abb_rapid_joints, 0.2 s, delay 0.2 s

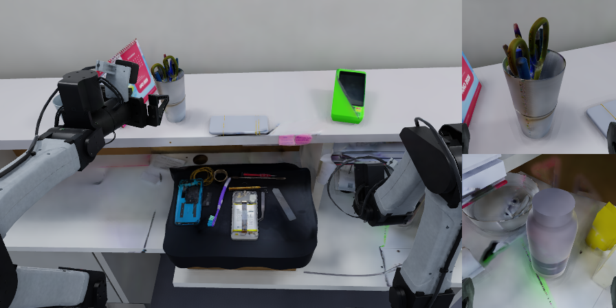R joints 7 102 23 39 46 32, 337 -392 192, 61 -65 -45, -74 -68 -1, 97. L joints -6 64 49 3 15 2, 383 230 473, 92 -34 -19, -35 -94 1, 98. Camera -253 -3 872, 74 5 -67, 4 -100 -3
T_ROB_R: MoveAbsJ [6.8,102.4,22.9,38.9,45.8,32.3], vmax, fine, tool0;
T_ROB_R: g_MoveTo 97.3;
T_ROB_L: MoveAbsJ [-5.8,63.9,49.2,3.3,14.6,2.3], vmax, fine, tool0;
T_ROB_L: g_MoveTo 97.8;

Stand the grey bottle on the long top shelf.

T_ROB_R: MoveAbsJ [2.9,111.0,24.4,46.7,44.9,29.6], vmax, fine, tool0;
T_ROB_R: g_MoveTo 98.2;
T_ROB_L: g_MoveTo 98.2;
